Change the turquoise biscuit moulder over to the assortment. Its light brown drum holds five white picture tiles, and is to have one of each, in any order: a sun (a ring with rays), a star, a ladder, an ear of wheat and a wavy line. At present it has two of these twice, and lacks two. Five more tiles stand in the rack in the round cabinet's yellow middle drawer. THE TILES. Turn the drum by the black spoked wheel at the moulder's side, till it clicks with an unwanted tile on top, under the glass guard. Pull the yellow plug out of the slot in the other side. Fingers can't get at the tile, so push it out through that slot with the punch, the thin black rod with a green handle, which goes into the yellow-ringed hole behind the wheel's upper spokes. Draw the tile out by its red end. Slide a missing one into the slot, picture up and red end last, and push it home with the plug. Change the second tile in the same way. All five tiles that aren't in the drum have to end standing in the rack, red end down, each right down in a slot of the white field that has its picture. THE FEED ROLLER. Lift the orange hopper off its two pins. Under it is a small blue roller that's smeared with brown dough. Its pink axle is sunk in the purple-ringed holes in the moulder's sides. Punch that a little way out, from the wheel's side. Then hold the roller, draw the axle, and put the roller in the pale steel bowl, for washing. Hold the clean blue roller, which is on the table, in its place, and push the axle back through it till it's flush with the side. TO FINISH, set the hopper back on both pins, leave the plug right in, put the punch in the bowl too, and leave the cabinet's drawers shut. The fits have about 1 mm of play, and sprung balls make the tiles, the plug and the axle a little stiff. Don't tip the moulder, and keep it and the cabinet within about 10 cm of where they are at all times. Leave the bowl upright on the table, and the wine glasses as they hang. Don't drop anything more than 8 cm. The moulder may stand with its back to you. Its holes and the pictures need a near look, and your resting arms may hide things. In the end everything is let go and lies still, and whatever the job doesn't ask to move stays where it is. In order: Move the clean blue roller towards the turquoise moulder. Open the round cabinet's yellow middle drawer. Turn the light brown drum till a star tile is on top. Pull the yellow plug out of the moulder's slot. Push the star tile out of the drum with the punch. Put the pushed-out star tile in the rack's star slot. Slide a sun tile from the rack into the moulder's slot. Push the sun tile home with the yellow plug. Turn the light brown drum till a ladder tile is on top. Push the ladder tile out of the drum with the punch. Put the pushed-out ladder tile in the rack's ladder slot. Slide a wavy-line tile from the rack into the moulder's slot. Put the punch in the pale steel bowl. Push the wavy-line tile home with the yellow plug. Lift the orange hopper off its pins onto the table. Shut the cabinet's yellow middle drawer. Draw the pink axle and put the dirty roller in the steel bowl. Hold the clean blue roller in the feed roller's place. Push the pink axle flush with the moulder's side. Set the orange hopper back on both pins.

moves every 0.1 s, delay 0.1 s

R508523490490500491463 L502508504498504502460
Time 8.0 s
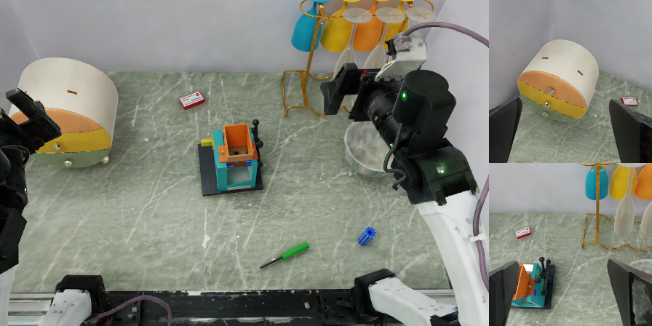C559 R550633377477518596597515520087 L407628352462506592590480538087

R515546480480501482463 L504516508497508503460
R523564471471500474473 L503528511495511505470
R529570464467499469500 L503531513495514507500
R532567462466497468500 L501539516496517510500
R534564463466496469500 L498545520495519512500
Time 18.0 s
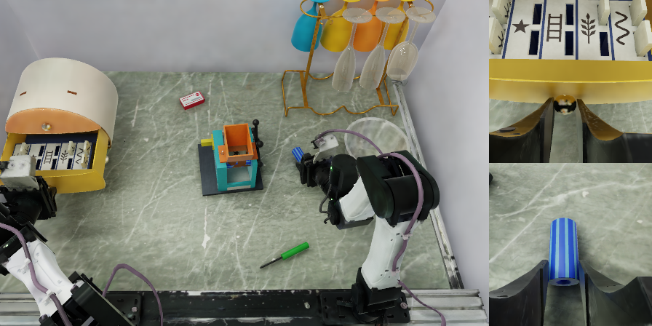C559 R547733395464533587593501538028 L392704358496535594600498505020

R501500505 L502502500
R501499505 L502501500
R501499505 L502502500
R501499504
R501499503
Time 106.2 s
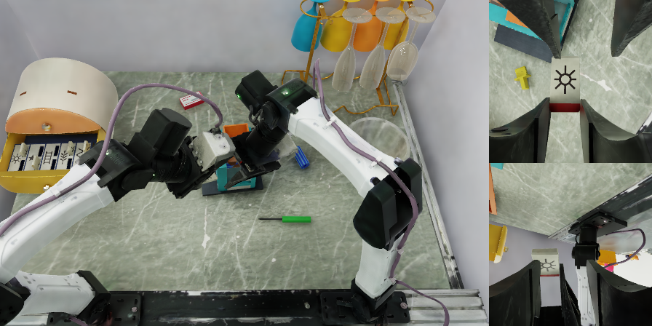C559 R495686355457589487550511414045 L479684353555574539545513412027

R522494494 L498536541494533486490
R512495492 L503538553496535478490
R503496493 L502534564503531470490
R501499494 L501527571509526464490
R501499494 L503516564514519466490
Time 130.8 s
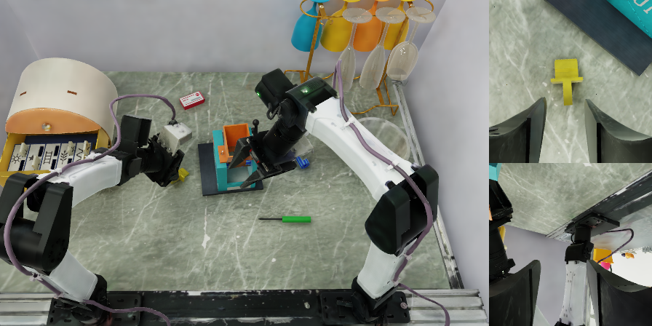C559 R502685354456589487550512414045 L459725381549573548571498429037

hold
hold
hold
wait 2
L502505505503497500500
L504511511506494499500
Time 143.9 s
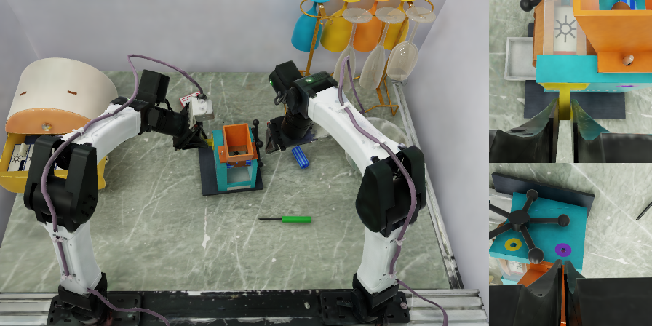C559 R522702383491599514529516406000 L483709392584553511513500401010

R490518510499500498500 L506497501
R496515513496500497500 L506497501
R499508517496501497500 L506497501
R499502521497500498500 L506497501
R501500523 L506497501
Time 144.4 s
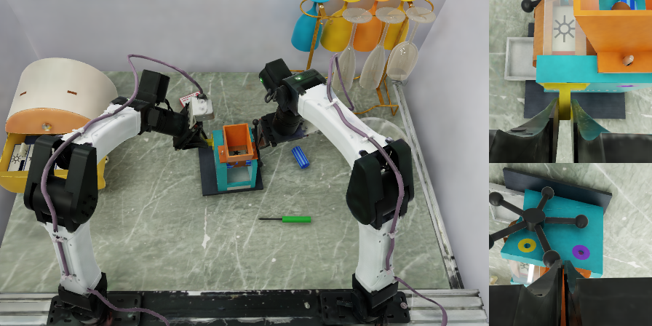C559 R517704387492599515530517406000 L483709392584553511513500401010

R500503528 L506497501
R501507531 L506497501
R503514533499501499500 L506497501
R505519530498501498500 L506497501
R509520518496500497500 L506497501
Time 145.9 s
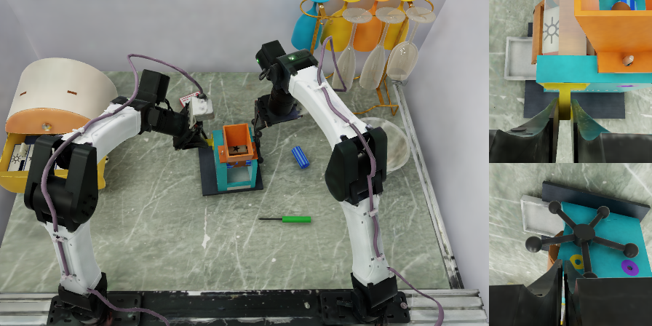C559 R516706402493599514529516406000 L483709392584553511513499401010

R499495501 L506497500502502498491
R498494501 L506497501502502498491
R499495501 L506497501502502498491
R499497500 L506497501502502498491
R499497500 L506497501502502498491
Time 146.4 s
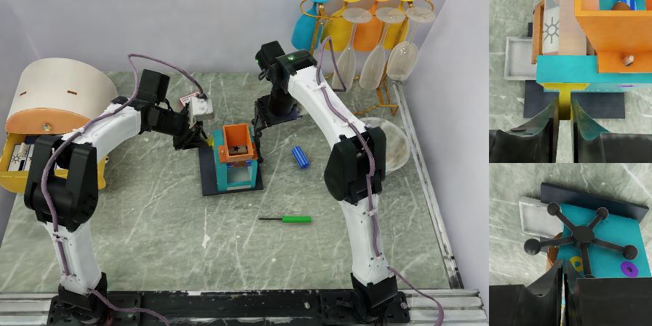C559 R516706402493599514530516406000 L483709392584553511513499401010

R499498500 L506497501502502498491
R500497500 L506497501502502498491
R500498500 L506497501502502498491
R500498500 L506497501502502498491
R500498500 L506497501502502498491
R500498500 L506497501502502498491
L506497501502502498491
R500498499 L506497501502502498491
L506497501502502498491
R504490500503500502500 L506497501502502498491
R507482501506500503500 L506497501502502498491
R511475494507501504500 L506497501502502498491
R513470489508501505500 L506497501502502498491
R510477480506501504500 L506497501502502498491
R505487474505500504500 L506497501502502498491
R498501471502499503500 L506497501502502498491
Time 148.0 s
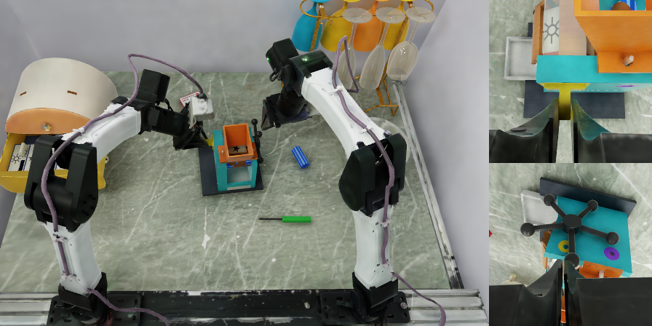C559 R520698396491598520528522407000 L483709392584553511513499401010

R494511471500499502500 L506497501502502498491
R490510483 L506497501502502498491
R488508492 L506497501502502498491
R491504501 L506497501502502498491
R494503502 L506497501502502498491
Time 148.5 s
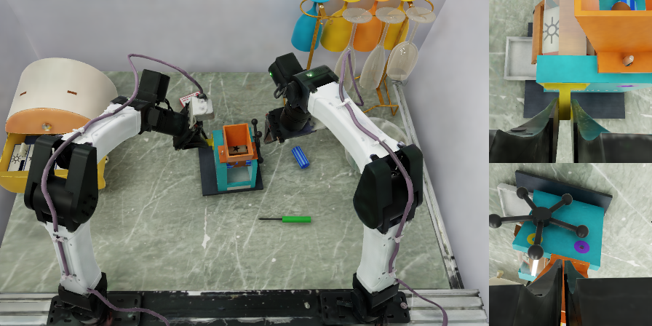C559 R521699388490598520530522407000 L483709392584553511513499401010

R495504500 L506497501502502498491
R495504500 L506497501502502498491
R495503499 L506497501502502498491
R495500499 L506497501502502498491
R496500499 L506497501502502498491
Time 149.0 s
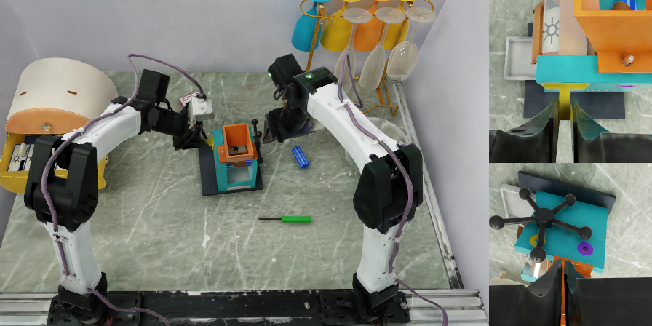C559 R520700388490597521528523407000 L483709392584553511513499401010

R498500499 L506497501502502498491
L506497501502502498491
L506497501502502498491
L506497501502502498491
R497504501 L506497501502502498491
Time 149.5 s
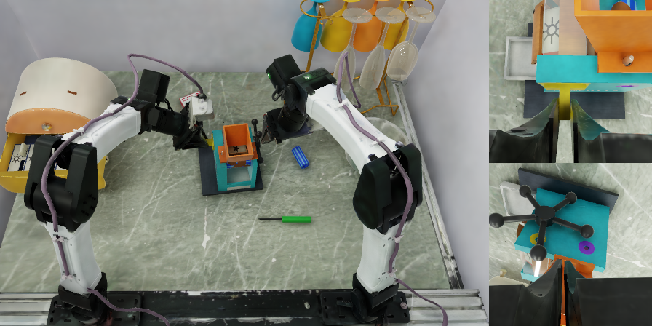C559 R520700388489597521528523407000 L483709392584553511513499401010

R495510503500500501500 L506497501502502498491
R493516504 L506497501502502498491
R492520504 L506497501502502498491
R493516506 L506497501502502498491
R494512510499500499500 L506497501502502498491
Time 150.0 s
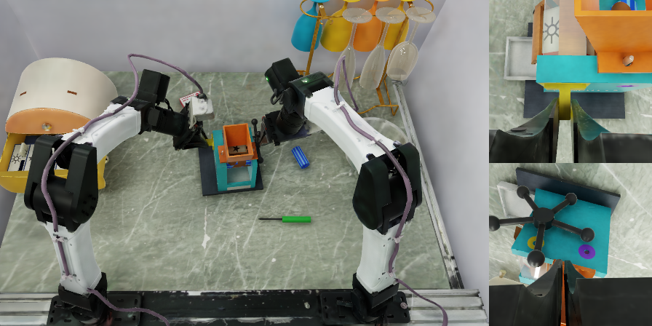C559 R518703388488597521528524407000 L483709392584553511513499401010

R495509514 L506497501502502498491
R496509518 L506497501502502498491
R496509521 L506497501502502498491
R498510520497500498500 L506497501502502498491
R500510520497500498500 L506497501502502498491
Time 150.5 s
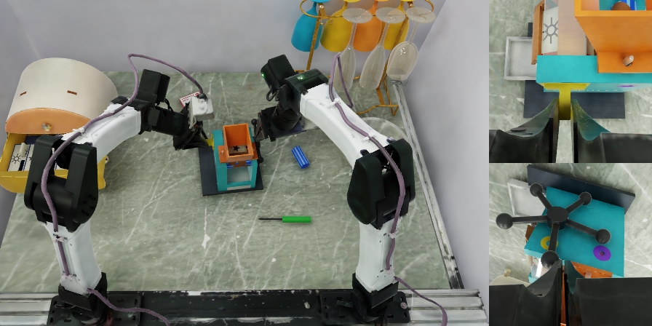C559 R516703392487597522528525407000 L483709392584553511513499401010

R500510522 L506497501502502498491
R500510524 L506497501502502498491
R501511526 L506497501502502498491
R503511521 L506497501502502498491
R504511515 L506497501502502498491
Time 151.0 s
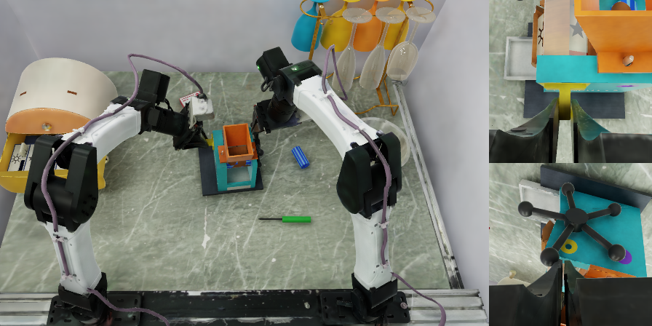C559 R514704398487597522528524407000 L483709392584553511513499401010

R506511508 L506497501502502498491
R506509507 L506497501502502498491
R506510506 L506497501502502498491
R506510506 L506497501502502498491
R505510505 L506497501502502498491
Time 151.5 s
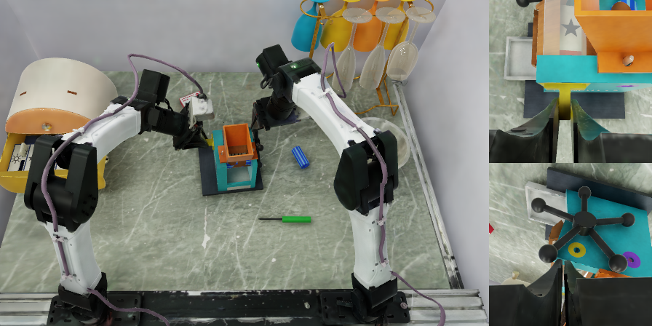C559 R514704400487597522528525407000 L483709392584553511513499401010

R504508503 L506497501502502498491
R502504500 L506497501502502498491
L506497501502502498491
R500497499 L506497501502502498491
R500497499 L506497501502502498491
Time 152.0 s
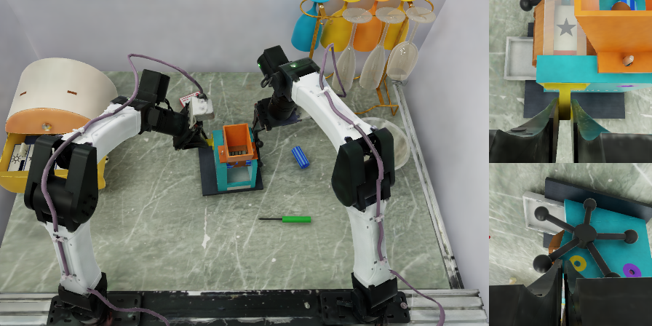C559 R515707401489597519529522407000 L483709392584553511513499401010

R500497500 L506497501502502498491
R500498500 L506497501502502498491
R499498500 L506497501502502498491
R499498500 L506497501502502498491
R499498500 L506497501502502498491
R500498500 L506497501502502498491
R500498500 L506497501502502498491
R500498501 L506497501502502498491
R500498500 L506497501502502498491
R500498500 L506497501502502498491
R500498500 L506497501502502498491
L506497501502502498491
L506497501502502498491
R509488498 L506497501502502498491
R518478495501500499500 L506497501502502498491
R519471489 L506497501502502498491
R518465483502501500500 L506497501502502498491
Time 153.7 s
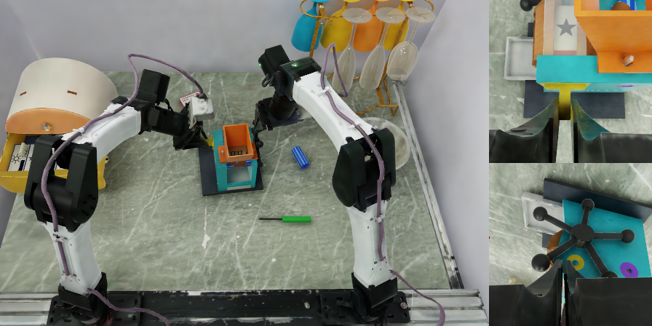C559 R517706401489598519528521407000 L483709392584553511513499401010

R511466474 L506497501502502498491
R506472466502500501500 L506497501502502498491
R504494462 L506497501502502498491
R501513462498500500500 L506497501502502498491
R498525467497499499500 L506497501502502498491
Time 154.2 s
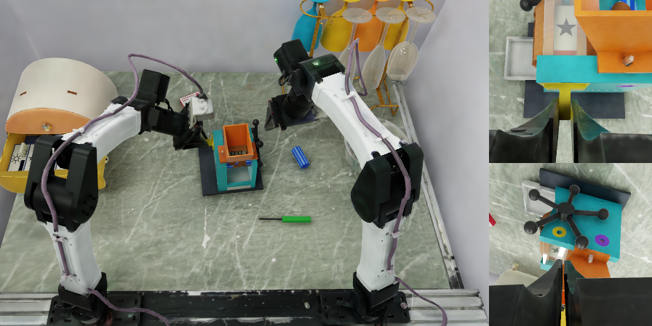C559 R522694392488596523527526407000 L483709392584553511513499401010

R497528472 L506497501502502498491
R496519485 L506497501502502498491
R496509494 L506497501502502498491
R495501502 L506497501502502498491
R496502503 L506497501502502498491
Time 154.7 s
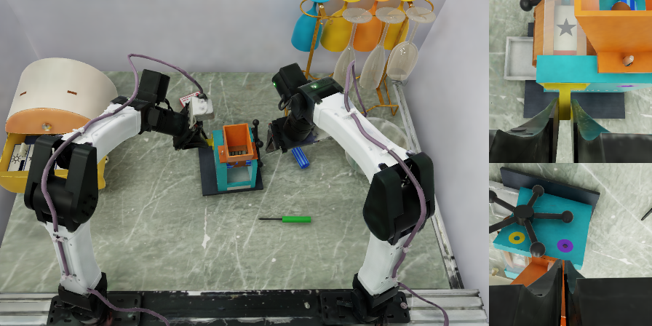C559 R522700382488597520529522407000 L483709392584553511513499401010

R497503500 L506497501502502498491
R497504499 L506497501502502498491
R498504498 L506497501502502498491
R499503498 L506497501502502498491
L506497501502502498491
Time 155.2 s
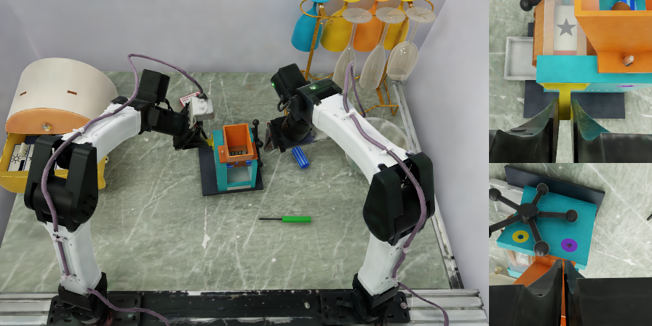C559 R521701383488597521528524407000 L483709392584553511513499401010

L506497501502502498491
L506497501502502498491
R497505501 L506497501502502498491
R494511503 L506497501502502498491
R492517503 L506497501502502498491
R490522503499500500500 L506497501502502498491
R492520507498500499500 L506497500502502498491
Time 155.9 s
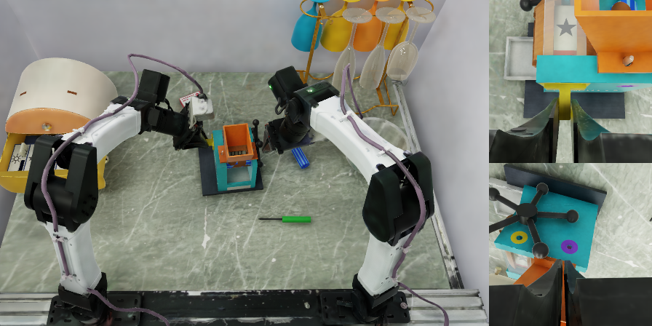C559 R520703383488597522528525407000 L483709392584553511513499401010

R494517511497500499500 L506497501502502498491
R495513517497500498500 L506497501502502498491
R495508522497500498500 L506497501502502498491
R496501525 L506497501502502498491
R499498524 L506497501502502498491
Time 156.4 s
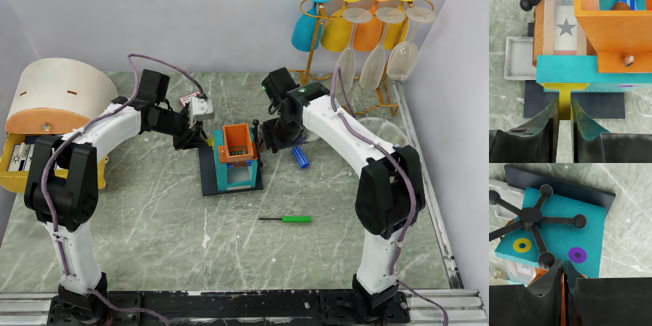C559 R517706386488597521528524407000 L483709392584553511513499401010

R500500525 L506497501502502498491
R500501528 L506497501502502498491
R500505530 L506497501502502498491
R501508531500500499500 L506497501502502498491
R501511532 L506497501502502498491
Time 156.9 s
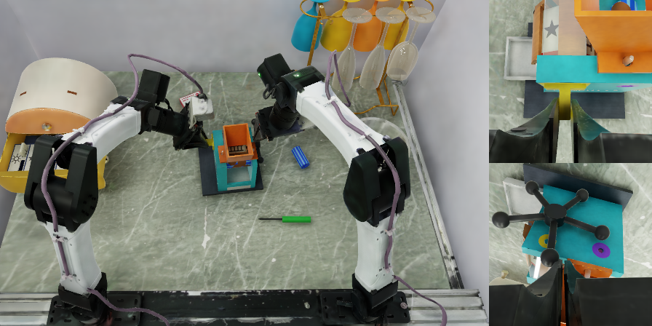C559 R515703393489597520528523407000 L483709392584553511513499401010

R501512532 L506497501502502498491
R503511525 L506497501502502498491
R504510516 L506497501502502498491
R506509509 L506497501502502498491
R505507506 L506497501502502498491
